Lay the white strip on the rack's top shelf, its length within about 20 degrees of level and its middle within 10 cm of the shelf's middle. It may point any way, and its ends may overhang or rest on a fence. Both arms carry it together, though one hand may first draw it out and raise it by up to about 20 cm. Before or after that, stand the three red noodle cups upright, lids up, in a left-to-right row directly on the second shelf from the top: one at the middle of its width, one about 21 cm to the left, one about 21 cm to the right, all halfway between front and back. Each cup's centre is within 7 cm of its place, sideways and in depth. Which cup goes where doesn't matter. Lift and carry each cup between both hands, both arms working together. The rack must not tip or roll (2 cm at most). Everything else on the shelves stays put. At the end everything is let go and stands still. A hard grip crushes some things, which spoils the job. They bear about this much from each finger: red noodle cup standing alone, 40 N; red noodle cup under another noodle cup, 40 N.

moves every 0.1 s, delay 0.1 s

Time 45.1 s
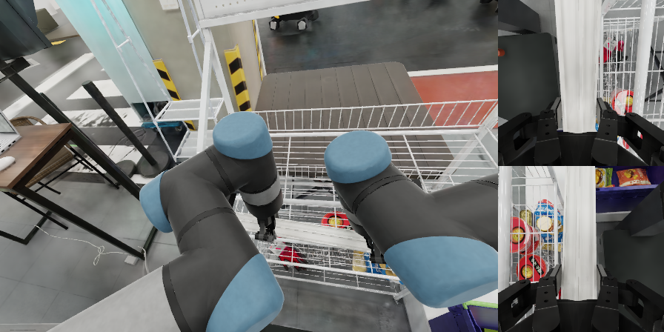C549 R546628289532594493479500402039 L491623302505600498522500598039

R506481513499502497490 L503484516500501498490
R506481514499502497490 L503484518
R506481515499502497490 L503485519
R507481516499502497490 L503485520500501498490
R506486513 L502488517
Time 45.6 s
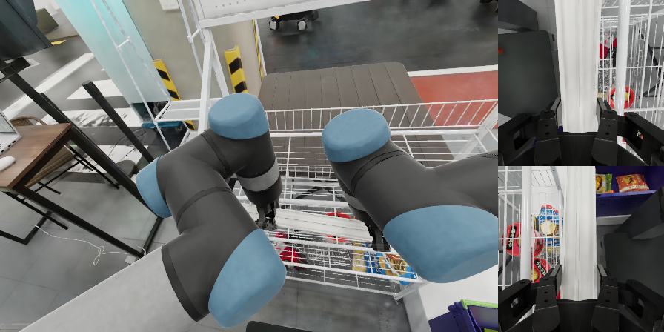C549 R548621293534594492477500403039 L492618306507600498523500597039

R506487514 L503489518
R506488516 L503490519
R507488518500501498490 L503490521500500499490
R506489516 L503492520
R507490518499501498490 L503493521
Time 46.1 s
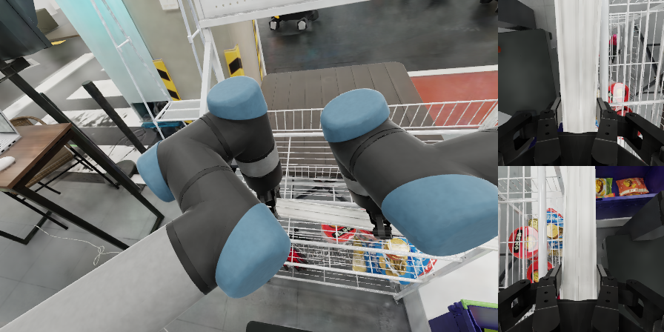C549 R549617297535593491476500403039 L494615311509600498524500597039

R507491519 L503494522
R507492521499501498490 L504494524500500499490
R508492523 L504494525
R507494519 L503496521
R507495520 L503497522
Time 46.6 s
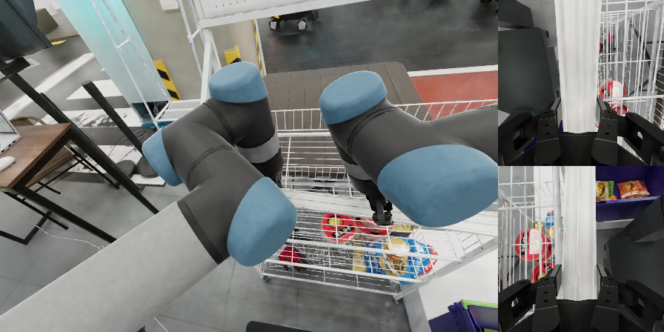C549 R550614302536593491476500403039 L495613317510599497525500597039

R507496521500500498490 L503498522
R507496523 L503498524500499500490
R508497525 L503499525
R508497526499500498490 L504499525500498499490
R507497523 L503500522
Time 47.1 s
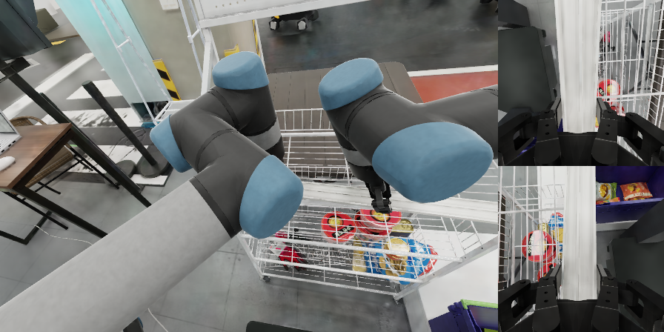C549 R552613308537592491476500403039 L497612322511599497525500597039

R508498523 L503500522
R508499523500499498490 L503501523
R508500524 L503501524
R508501525 L504502525
R508501526 L504502526500498500490
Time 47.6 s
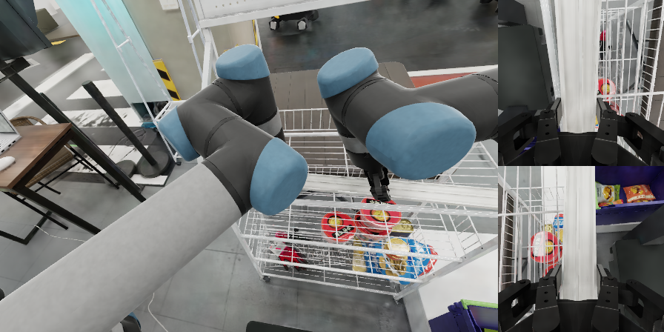C549 R553612314539592491476500403039 L498612328512599497524500597039

R508501527499499499490 L504502526
R508501527 L504502526
R508502527 L503503525
R508502526500499499490 L503504525500498500490
R508503525 L503504524
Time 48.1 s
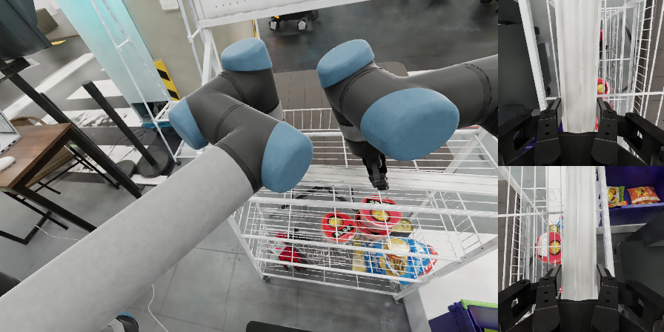C549 R555612321539592491477500403039 L500612335512599497523500597039

R508503524500499499490 L503504522
R507503523 L503504521500498500490
R507503521 L502504519
R507503520500499499490 L502503518
R506503518 L501503516501498500490
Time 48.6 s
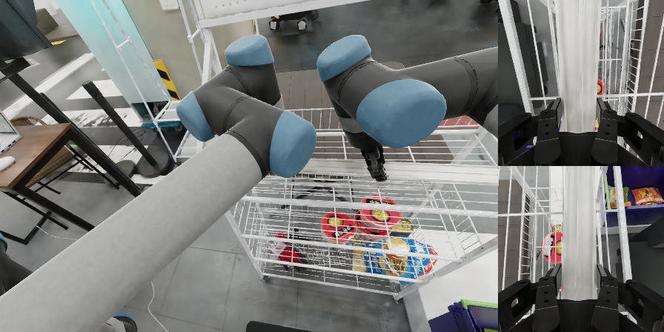C549 R557613327540591491479500402039 L501613340513599497522501598039

R506503516 L501503515
R506502515 L501503514
R505502514 L501502513
R505502513500499499490 L500502513
R505502512 L500502512500498500490
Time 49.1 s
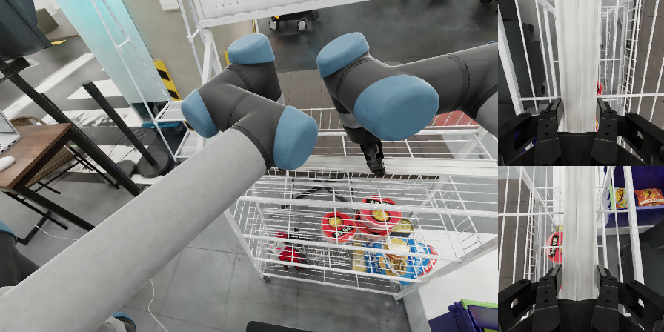C549 R558613331540591491479500402039 L502614343513599497521500598039

R504502511 L500502510
R504502510 L500502510
R504502509 L499502509
R504502508 L499502509
R504502508 L499502508
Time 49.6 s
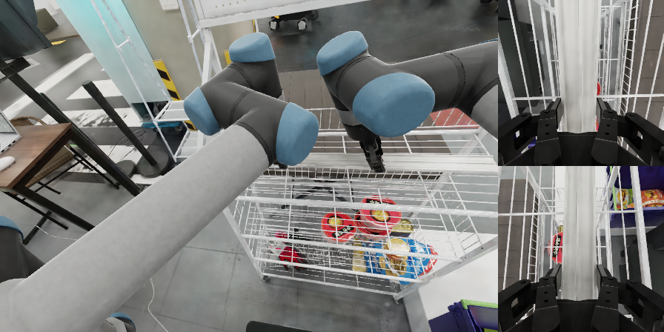C549 R558614334540591492480500402039 L503614345513599497520500598039

R503502508 L499502508
R503502507 L499502508
R503502507 L499502508
R503502507 L499502508
R504502507 L499502507
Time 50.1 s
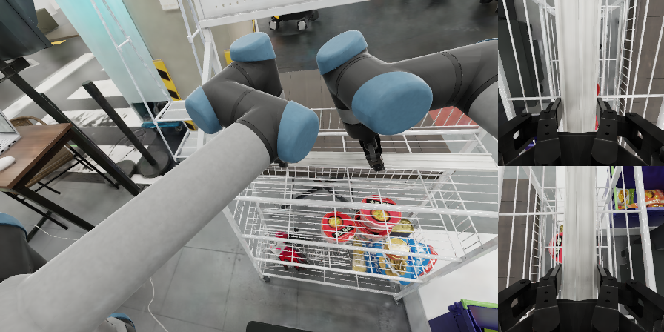C549 R559614335540591492480500402039 L503614347514599497520500598039

R503502507 L499502507
R504502507 L499502507
R503502507 L499502507
R504502507 L499502507
R504502507 L499501507
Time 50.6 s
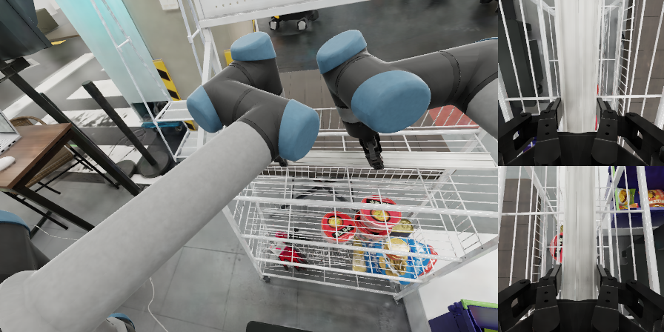C549 R559614336540591492480500402039 L503614348514599497520500598039

R503502506 L499501506
R503501505 L499501505
R503501504 L498501504
R503501504 L498501504
R503501503 L498501504
R503502503 L498501504
R503502503 L498501503
R503502503 L498501503
R503502503 L498501503
R503502503 L498501503
R503502503 L498501503
R503502503 L498501503
R503502503 L498501503
R503505503 L498505503
R503509503 L498509503
R503513503 L498513503
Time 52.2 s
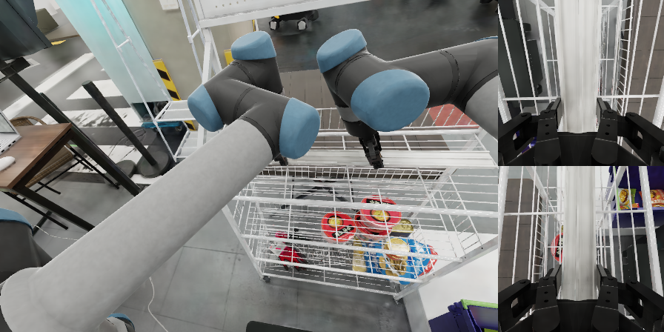C549 R559614337540591492481500402039 L504615349514599497520500598039

R502516503 L498516503
R502515503 L498515503
R502513503 L498513503
R502510503500500500527 L498510503500499501527
R502508502500500500527 L498507503500499501527
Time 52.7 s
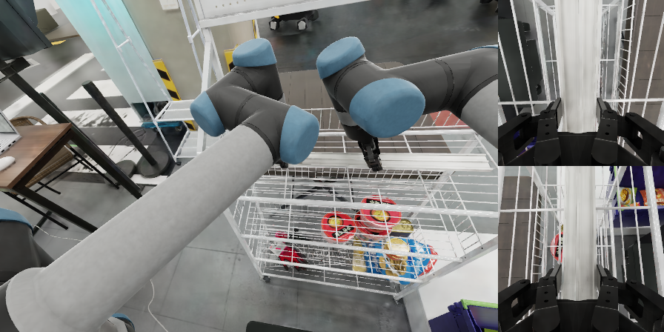C549 R559617337540591492481500402039 L504618349514599497520500598039

R502506502500500500527 L498505503500499501527
R502505502500500500527 L498504502500499501527
R502503502500500500521 L498504502500499501526
R501502502500500500506 L500503501500499501513
R500502502 L500503501
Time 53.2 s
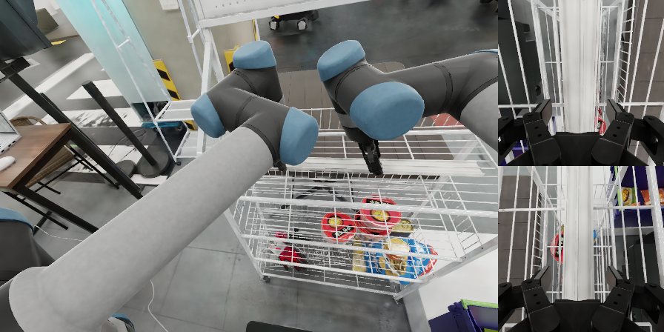C549 R560619337540591492481500402066 L503619349513599497519500598066

R500502501
R499502501
hold
hold
L501499499
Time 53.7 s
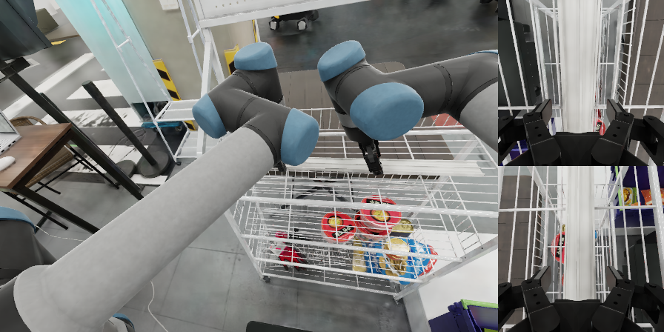C549 R560619338540591492481500402066 L503620350512599497519500598066

L501499499
R499494500 L501493499
R499487500 L501487499
R499481500 L501481499
R499477500 L501476500
R500481500 L501479500
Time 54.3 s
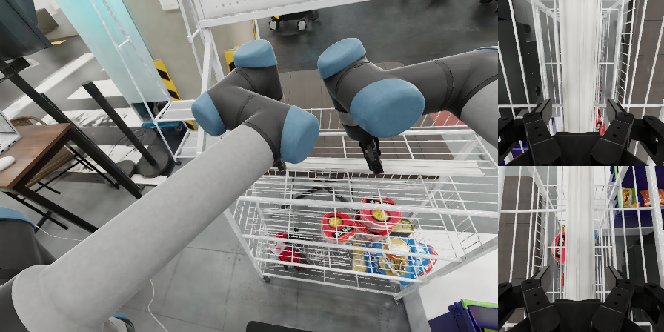C549 R560617338540591492481500402066 L503618350512599497519500598066

R499486495500501502500 L503484494501496500500
R499490491500502504500 L504488488501492500500
R498493487501504506500 L506492483502488500500
R498493483501505507500 L506493479502486501500
R499495486501504506500 L505494482502489501500
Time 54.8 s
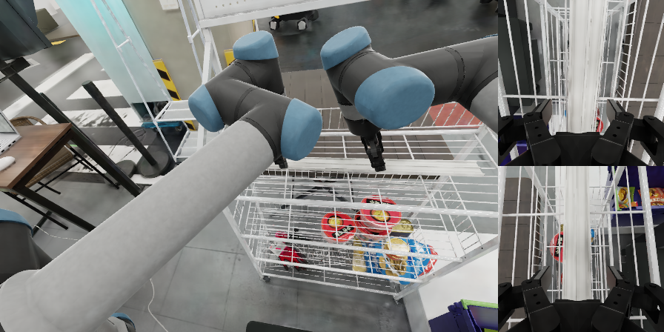C549 R560614336538592491479499402066 L504614348512599498513500599066

R499496485501504506500 L505495481502488501500
R499496484501504506500 L505495481502487500500
R499496482501505507500 L505495479502485500500
R499496481501505508500 L505495478502484500500
R499496480501505508500 L505495476502484500500
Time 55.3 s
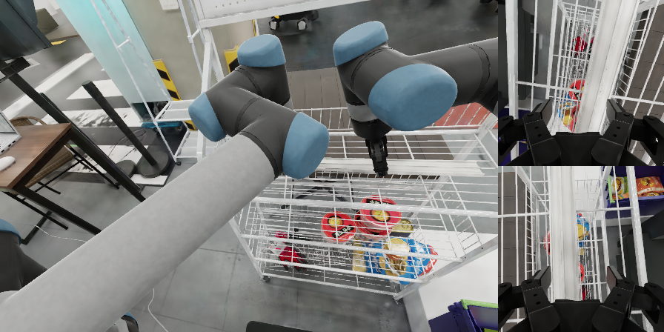C549 R559613332532594490475498403066 L505614342511599501499499600066

R499496480501506509500 L505495476502483500500
R499496479501506509500 L505495475502483500500
R499496480502506509500 L505495476503483500500
R499496480502506509493 L504495476503483499494
R499496479502506509493 L503496476503483499494
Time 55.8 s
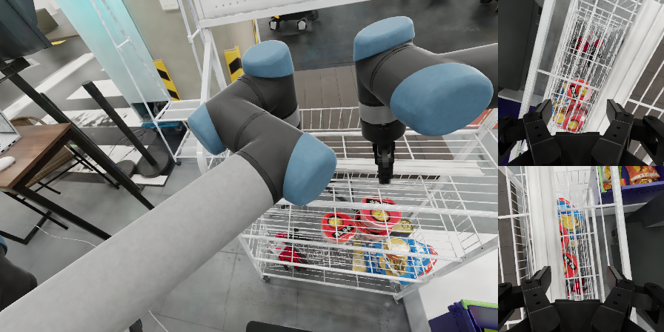C549 R559613326522597489470496405066 L507613335510599505482497598066

R499496479501506509493 L503496475503482498494
R499496480501505508490 L502496476502483498490
R499496480501506508495 L502496476502483497492
R499496479501506509500 L501496476502483497495
R499496479501506509500 L501496476502482496495
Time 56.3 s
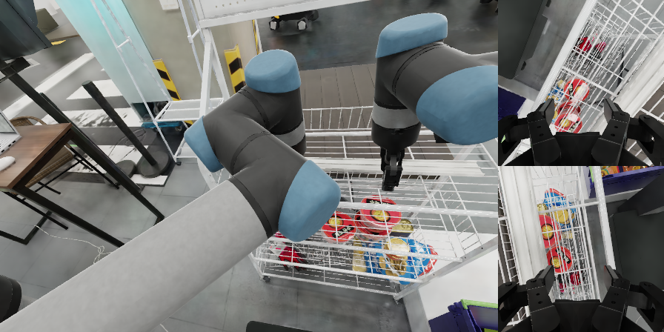C549 R558613320513598489465494407057 L508613328510599509464495593059

R499496480501506509500 L500496478502483496500
R499496480502506509493 L499497477503483495492
R499497479502506509493 L498497477503483494493
R499497478502506509493 L497497476503482494493
R499497481501505508490 L497497480503485494490
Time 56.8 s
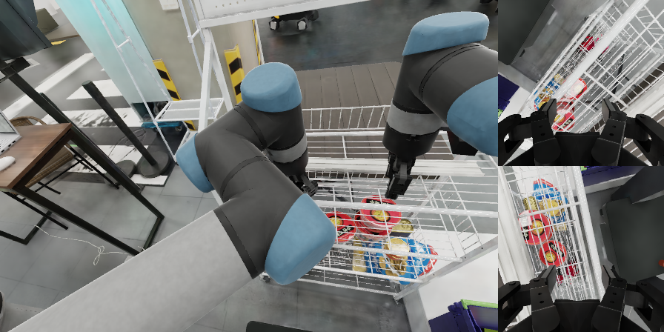C549 R558612315503599489460491409051 L508613321512598513448495585053

R499497481501505508492 L495498480503484493488
R499498480501506509493 L494499480503483491492
R499498479501506509493 L493500479504482490492
R499499478502507510488 L492502479504481489486
R498501477502507511493 L492504479504480488490
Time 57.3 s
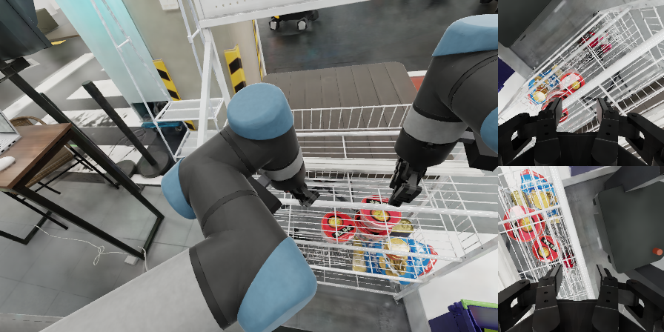C549 R558612309494599490456488411040 L506613315516597518433497575041

R499501478502507510492 L492505481504481489493
R499503478502507511486 L492507482504480488486
R499504478501507511493 L492510483504479487489
R499505480501506510493 L492510486504481488493
R499506480501506510488 L493513488504481488487
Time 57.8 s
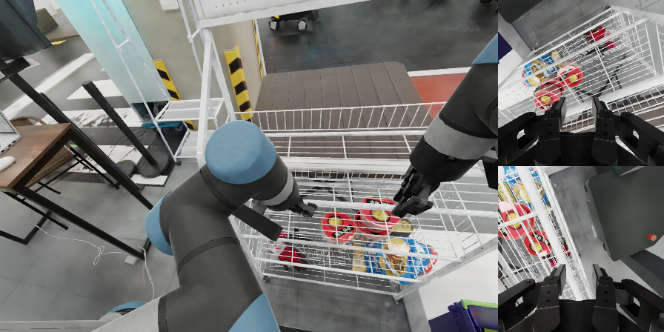C549 R557613302483598492451484414029 L504616310523594526419503559031

R499508480501506510494 L493515489504481488491
R499508481501506510494 L493516491504481488494
R499510482501506510489 L494517493503481488489
R500510483501506510494 L494519494503482488492
R500511483501506510494 L494520495503482488495
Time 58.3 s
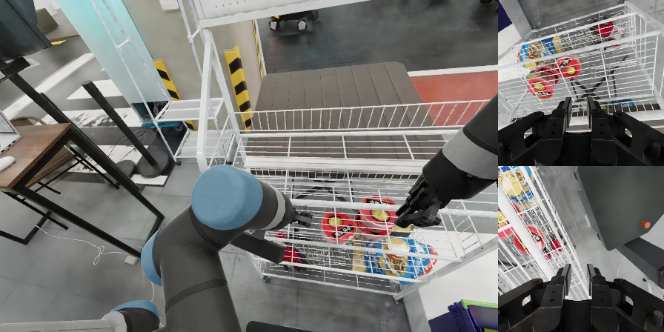C549 R557616297472596494447479417020 L502621307528590535410511542020

R500509486501505509495 L495516497503486490494
R500510487501505508500 L495517497503486490493
R500510487501505508500 L496517498503486490500
R500511487501505508500 L496519498503486490500
R500510488501505508500 L496517499502487491500
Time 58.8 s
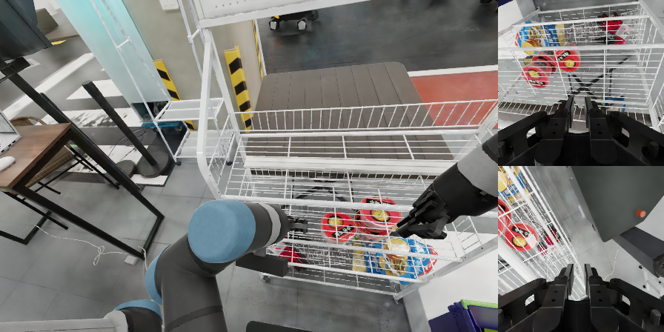C549 R557619293463593496445475420014 L501627306531586542406520528013

R500511488501505508493 L496518499502487491495
R500511488501505508493 L495518499502486491500
R500512487501505508493 L495520499503486490500
R500511488501505507490 L495519499503486490500
R500511488501505508500 L495519500503486490500
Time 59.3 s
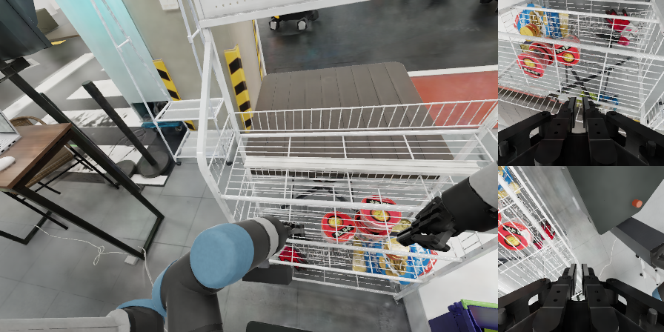C549 R557623289455589498443470423008 L499633306532582548405528515008

R500512488501505508500 L496520500503486490500
R500512488501505508500 L496521500502486490500
R500512488501505508500 L496521500502486491500
R500512488501505508500 L496521500502486491500
R500513488501505508500 L495522500502486491500
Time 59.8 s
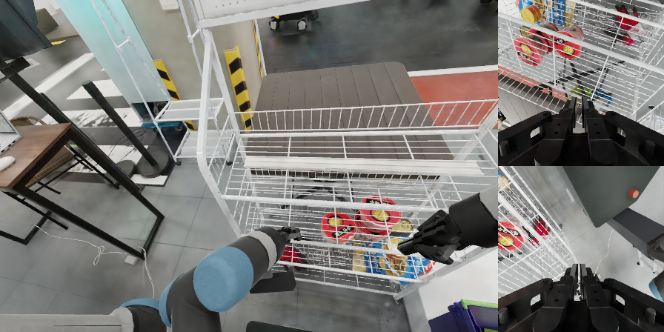C549 R557627286448585501442466426004 L498640306532577555407538502007

R500513488501505508496 L495522500503485490500
R500513488500504508514 L495521500503486490500
R499512488500504507496 L496521500502486491494
R499512489500504507500 L496520500502487491494
R499511489500504507500 L496519500502488492494
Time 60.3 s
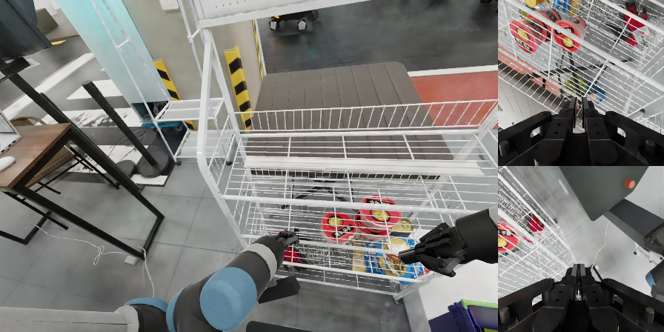C549 R557631282442581504442461429008 L496646306531573561412546489007

R500510490500504506487 L497518500502489492493
R500509491501504506500 L497517500502490493500
R500507493501503505500 L497513500502492494500
R500507493501503504500 L498512500501492495500
R500506494500503504500 L498511500501493495500
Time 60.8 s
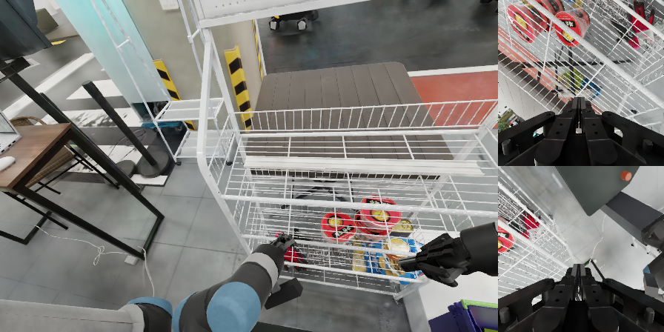C549 R557634280437577506441458431002 L495652306529569566418553480001

R500506494500502504498 L498510501501493496499
R500505494500502503498 L498510501501494496499
R499505495500502503498 L498509500501494496499
R499504495500502503498 L499508500501495496499
R499504496500502503498 L499507500501495497499
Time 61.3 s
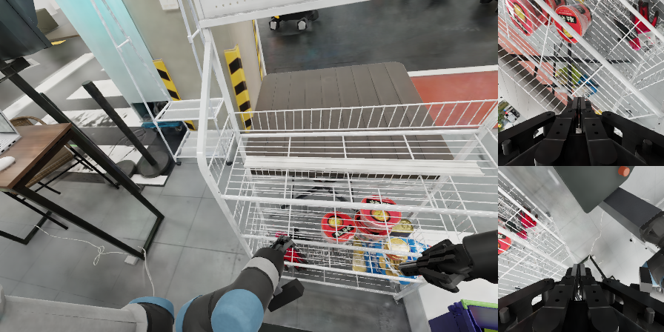C549 R557636278434575508441455432002 L495655306527567569422557475001

R500504496501502503498 L499506500501496497499
R500503496 L499506500501496498499
R500503497 L499505500501497498499
R500502497 L500505500501497498499
R500502497500501501498 L500504500500497498499
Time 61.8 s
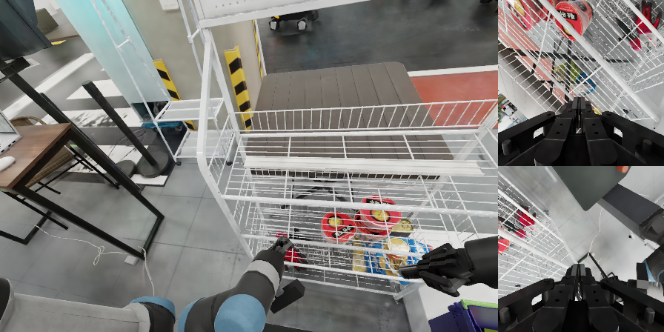C549 R557637277432573509441454433002 L494657306526566570424559472001

R500502497 L500504500500498498499
R499502497500501502498 L500504500500498498499
R499501498 L500503500
R499501498 L500503500501498498499
R500501498 L500503500
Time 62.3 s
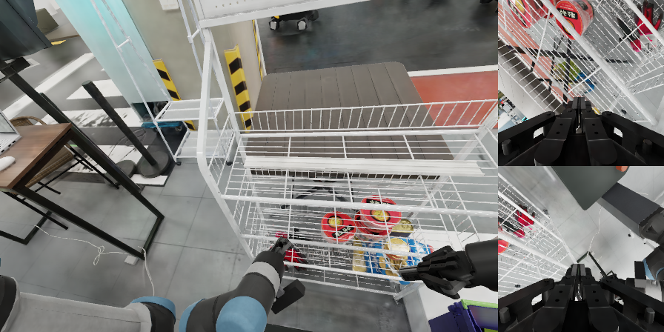C549 R557638277432572509442453434002 L494658306526566571426561471001

R500501498 L500503500501498498499
R500502498500501501498 L500503500
R500502498 L500503500500498499499
R500502498500501502498 L499503500500498499499
R500501498 L500503500
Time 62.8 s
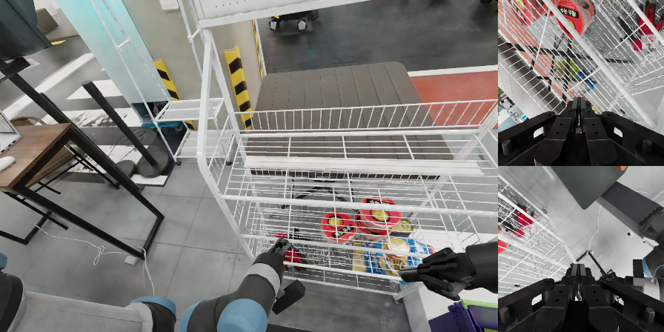C549 R557639276431572510442452434002 L494659306525565572428562470001

L500502500
hold
hold
hold
R497500500500500501498
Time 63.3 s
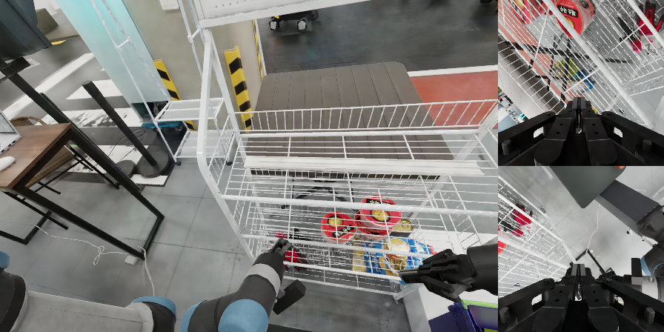C549 R557639276430571510442452434002 L494660306525565572428562469001

R491502500500501505498
R483503500498501512498
R472504501497502519498
R463504503496504527498
R457502506494507534498
R454501511493512540498
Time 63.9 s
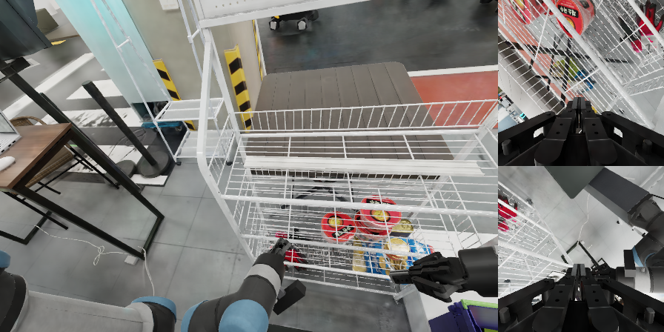C549 R551640276421560510448443436002 L494660306525565572428562469001

R456500516491517544498
R461501523489523546498
R470504530486529545498
R480512536483534543498
R491523539479539538498
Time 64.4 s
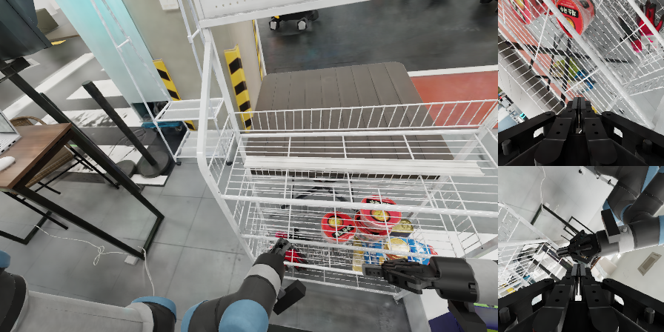C549 R539640281405521523470419450002 L494660306525565572428562469001

R502537539475542533498
R510552535471543526498
R515566527468542520498
R518577517466540514498
R518585505464536508498
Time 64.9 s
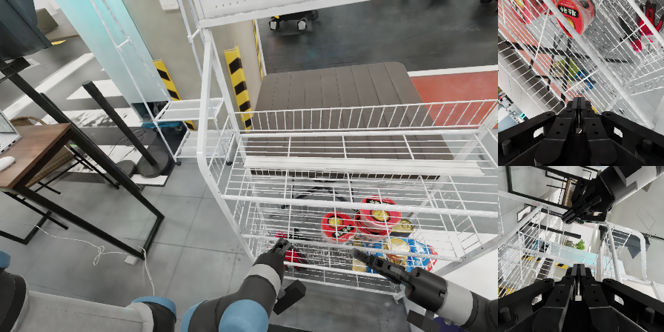C549 R539650292420501560487402483002 L494660306525565572428562469001

R516586494463531504498
R513583484465526500498
R510574478468520499498
R506561477473515498498
R504545480480510498498
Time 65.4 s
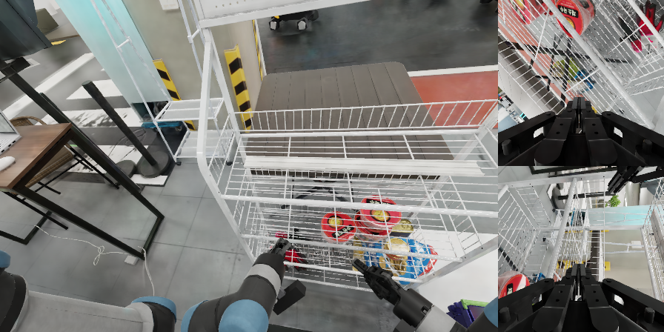C549 R544674291442523578492403522002 L494660306525565572428562469001

R501529486487506499498
R500517491493503499498
R499509495496501500498
R499504497
R499502499
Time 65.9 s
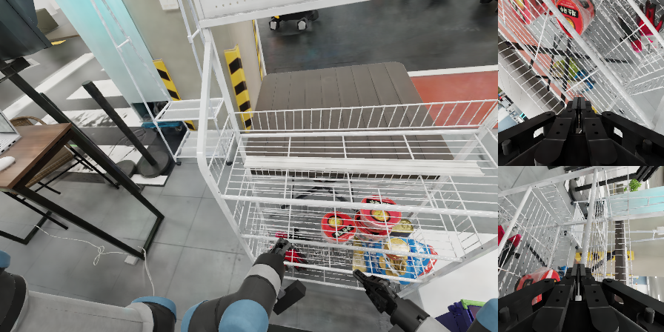C549 R545683287448534578492407536002 L494660306525565572428562469001

hold
hold
hold
hold
hold
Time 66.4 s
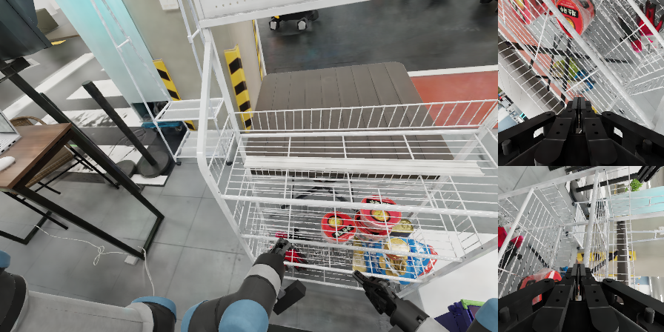C549 R545684287448535578493407536002 L494660306525565572428562469001

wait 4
R501504501501501498498 L501505500500499499499
R502508503502503497498 L503511500500499498499
R504512504502504495498 L505517500500499497499
R504514504502505494498 L506522499500499496499
R505516504502505494498 L506524499499500496499
R505517504502505494498 L506525499499500496499
R505517504503505494498 L506526499499500497499
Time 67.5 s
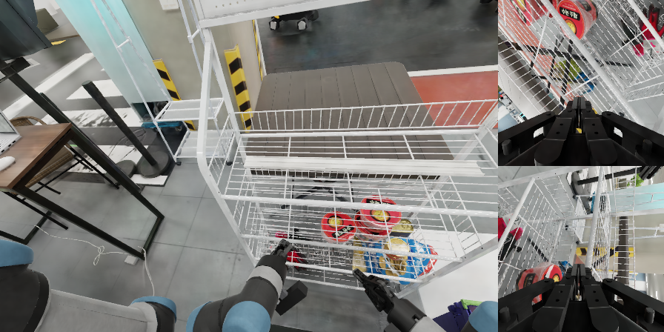C549 R546686289452535581489407534002 L495664306526564572431565468001

R505517504503505494498 L506526499499500497499
R504517504503505494498 L506526500499500497499
R504517504502506494498 L506526500499500497499
R504517504502506494498 L505527500499500496499
R505517504502506494498 L505527500499499496499
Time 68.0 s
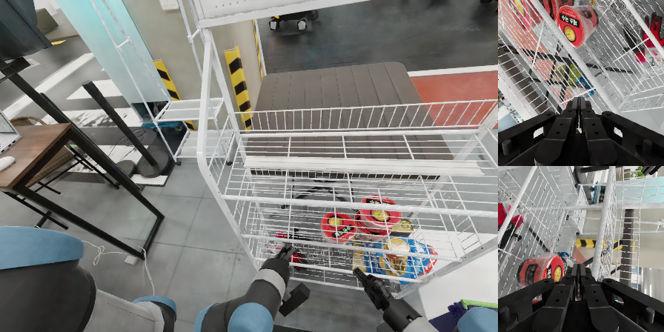C549 R548691290459535584485406532002 L498671306529563572434567468001

R505517504502506494498 L505527500500499496499
R505517504503506494498 L504527500500499496499
R505517504503505494498 L504527500500500497499
R505517504503505494498 L504526500500500497499
R505517504502505494498 L505526500500500496499
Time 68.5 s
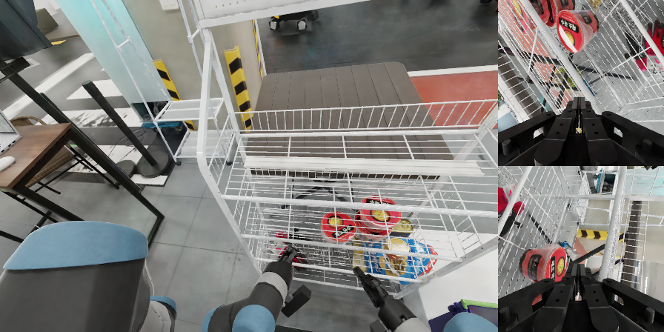C549 R549696292466535587480407530002 L500679306532562572437570467001

R505517503502506494498 L505526501500500496499
R505517503502506494498 L505526501500500496499
R505516504502506493498 L505526502500500495499
R505516504503506493498 L505526502500500495499
R505516504503506493498 L505526502501500495499
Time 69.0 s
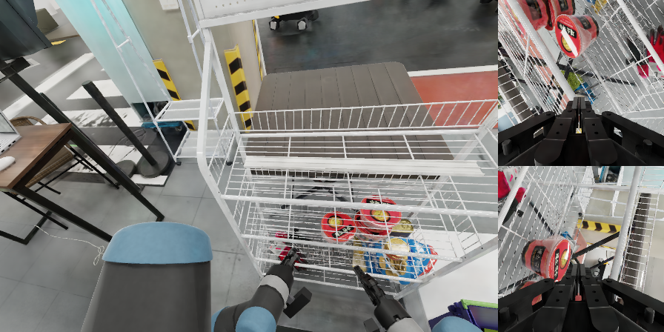C549 R551701294473534590476407528002 L502686307535561572440573467001

R505515504503505494498 L505524502501501496499
R505515504503505494498 L505524503501501496499
R505515505502505494498 L505523504501501496499
R506515505502505494498 L505524506501500495499
R506516506503506494498 L505524506501500495499
